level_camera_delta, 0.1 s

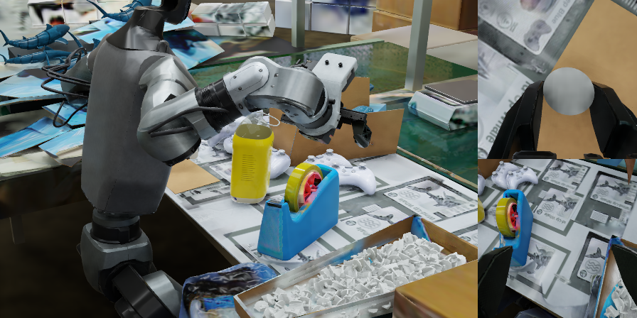R 143 358 922, 42 58 70, 83 7 -55, 82. L -112 600 1434, 38 90 -21, -46 -1 -89, 34. Camera 642, 0 40 92, 100 0 0

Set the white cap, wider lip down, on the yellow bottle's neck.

R500500500 L500498500498500500466
